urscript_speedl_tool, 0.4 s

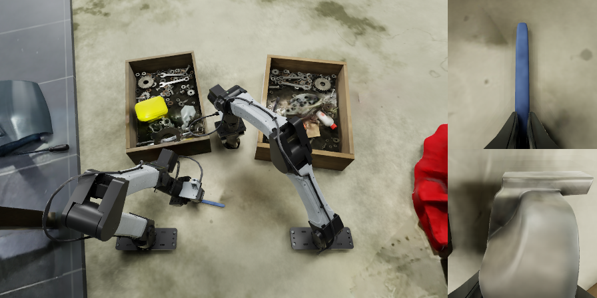R 4 871 494, -5 100 -3, 94 6 33, 43. L -112 903 260, 66 74 -15, -23 0 -97, 10. Camera 916, -2 89 46, 100 2 0

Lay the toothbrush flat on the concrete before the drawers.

speedl(in_tool([-0.001, 0.001, -0.002, 0.01, 0.00, 0.00]), a=5) # right
rq_move(69) # right
speedl(in_tool([0.002, -0.002, 0.000, 0.00, 0.02, 0.00]), a=5) # left
rq_move(156) # left
